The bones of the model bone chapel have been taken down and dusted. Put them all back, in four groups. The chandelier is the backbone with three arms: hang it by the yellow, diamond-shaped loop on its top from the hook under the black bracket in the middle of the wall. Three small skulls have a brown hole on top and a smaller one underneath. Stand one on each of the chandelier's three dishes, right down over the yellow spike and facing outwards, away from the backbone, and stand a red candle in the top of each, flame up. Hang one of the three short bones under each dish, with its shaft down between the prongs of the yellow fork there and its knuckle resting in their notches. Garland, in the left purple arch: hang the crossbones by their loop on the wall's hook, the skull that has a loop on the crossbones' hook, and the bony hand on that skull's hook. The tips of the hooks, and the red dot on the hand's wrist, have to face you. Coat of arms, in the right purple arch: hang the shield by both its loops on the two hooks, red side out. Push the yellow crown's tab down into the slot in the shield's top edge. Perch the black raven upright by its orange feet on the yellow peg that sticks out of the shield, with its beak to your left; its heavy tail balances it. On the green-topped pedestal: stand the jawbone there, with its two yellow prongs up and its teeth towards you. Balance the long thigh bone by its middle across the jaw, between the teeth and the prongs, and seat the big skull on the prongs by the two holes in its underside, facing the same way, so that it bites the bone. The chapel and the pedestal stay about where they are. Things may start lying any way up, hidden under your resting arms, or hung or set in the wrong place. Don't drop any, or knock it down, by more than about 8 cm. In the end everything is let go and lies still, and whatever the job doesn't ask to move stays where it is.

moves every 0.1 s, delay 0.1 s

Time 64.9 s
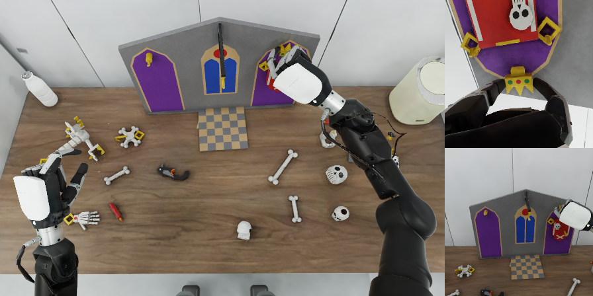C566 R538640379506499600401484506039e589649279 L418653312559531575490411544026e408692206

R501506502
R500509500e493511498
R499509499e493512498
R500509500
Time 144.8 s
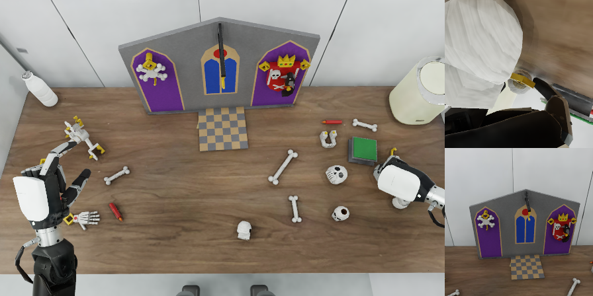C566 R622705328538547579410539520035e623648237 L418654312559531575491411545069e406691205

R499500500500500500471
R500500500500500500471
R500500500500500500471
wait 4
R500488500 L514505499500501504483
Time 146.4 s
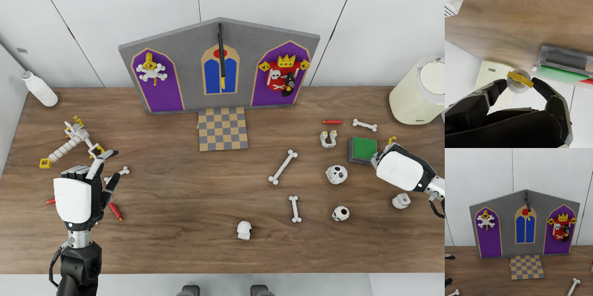C566 R614693334535549580406522528034e624646236 L439662311552546572516412545059e413694205

R475489512503503514490e497505505 L538510498500504509500
R477489512502503514490e497504505 L538510498500503510500e518508504
R478489511502502512490 L537510498500503509500
R477488511502502513490 L538509498500504509500
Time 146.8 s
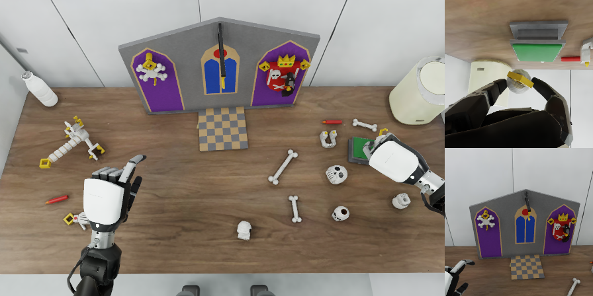C566 R606689338530553580406504533034e622649237 L452666310547554570531416545059e417696206

R476487510502502514490 L539510498500504510500
R479486510503502514490 L537510498500504509500
R478486508502502515490 L538510497500504509500
R477486508501503516490 L538511498500504510500
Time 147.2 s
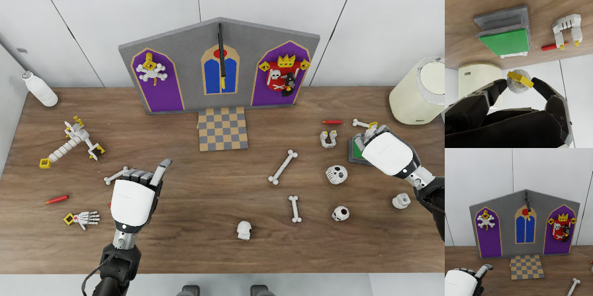C566 R598685342523555580408486536034e620652239 L465670309540561568544422544059e423698208

R480487506501502513490e497503503 L534510498500504508500
R478487506500501515490e497503504 L531508498500504507500
R477485507500501517490 L530509499499503508500
R474482507500501520490 L521506499500502505500
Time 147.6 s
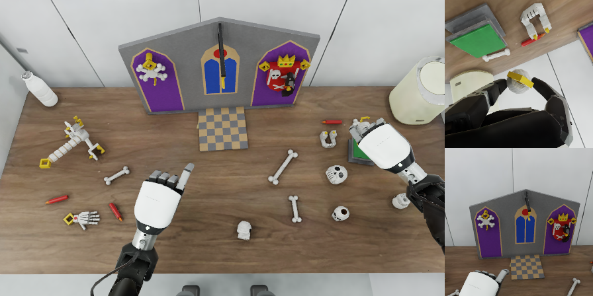C566 R591680344513559579414467539034e618655240 L476673309535565567555428542059e427699210

R472482505500501521490 L511502499
R474482504500501521490 L502501500
R476482503499500521490
R478484501498500521490e495507502
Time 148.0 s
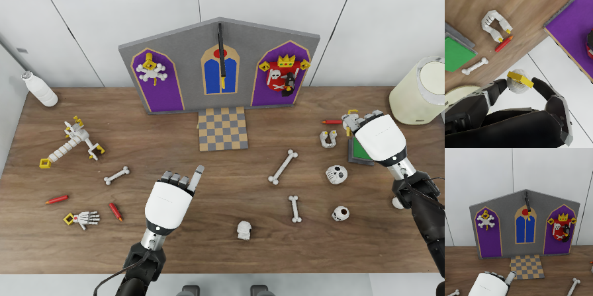C566 R581673347497561579428444541034e615659241 L479674308536566566556428541059e429699210

R478483501498500520490e495506502
R480483500498500519490
R479483499498499520490
R481482499498499521490
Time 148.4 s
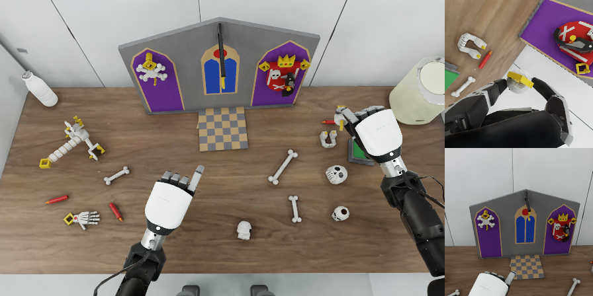C566 R574667347480561577445428543034e613663242 L479674308536566567556428541059e429699210

R484482499498499520490
R485483498498499520490
R485483498497499520490
R487483497497498521490
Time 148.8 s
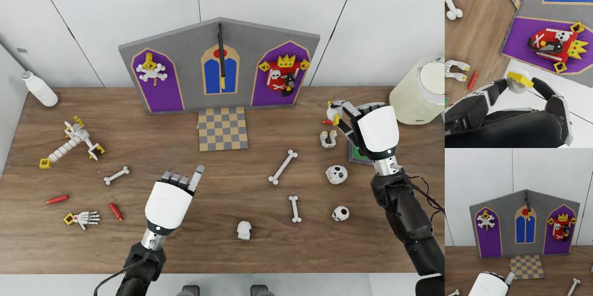C566 R568660347463556574466418545034e609667242 L479674308536566567556428541059e429699210

R488483496497498521490
R489485496497498520490
R489486496496498520490
R491486496496498520490
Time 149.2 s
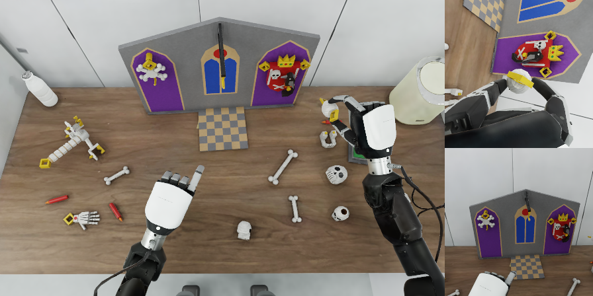C566 R564655346447547570489414549034e605672242 L479674308536566567556428541059e429699210

R493487496496498519490
R495492496498499512490
R496493497498499511490
R497493497497499512490
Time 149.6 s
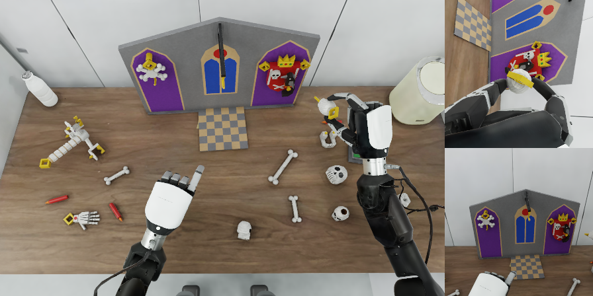C566 R562651345437539567504415553034e602675241 L479674308536566567556428541059e429699210

R497493497497499513490
R498495497498499508490
R497495497498499509490
R498494497497499512490
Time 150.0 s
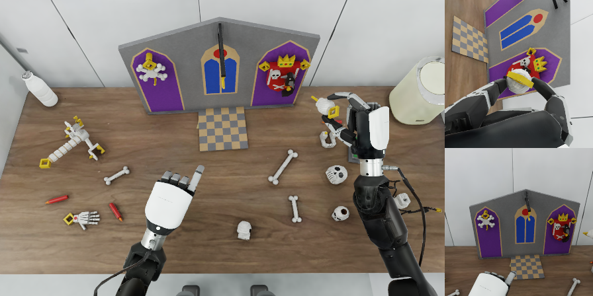C566 R561649344431532565515418556034e599677241 L479674308536566567556428541059e429699210

R497494496496498513490
R498497497498499508490
R500498498
hold
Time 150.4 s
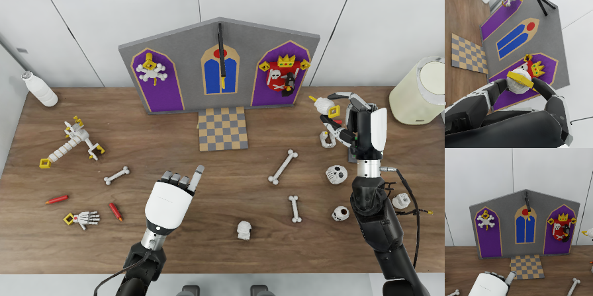C566 R560648343427527563522422559034e598679240 L479674308536566567556428541059e429699210

hold
R502499500
R502499500
hold
hold
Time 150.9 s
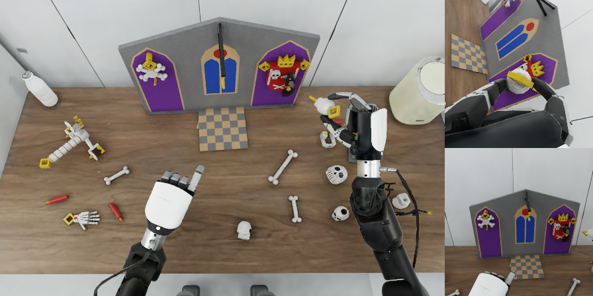C566 R560648343427526563523422558034e597679240 L479674308536566567556428541059e429699210

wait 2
R498497498497499508490
R496495496495497515490
R494495495494497518490
R494497495494497518490
